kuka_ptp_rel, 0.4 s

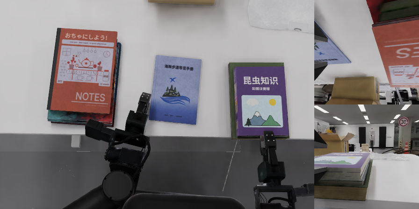R joints 27 -37 33 -98 -126 -27 34, 310 -267 71, 98 9 -16, -16 -2 -99, 31. L joints 6 23 -50 -99 108 -40 12, 389 89 59, 86 -15 -49, 49 -9 87, 31. Camera 138 31 1152, 22 2 -98, 9 -100 0

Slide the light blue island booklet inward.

R: PTP_REL {A1 3.87, A2 -1.21, A3 0.18, A4 -4.76, A5 1.39, A6 -2.50, A7 -1.90}
R: GRIP(31.4)
L: PTP_REL {A1 0.15, A2 0.42, A3 0.04, A4 0.43, A5 0.54, A6 0.77, A7 -0.88}
L: GRIP(31.7)
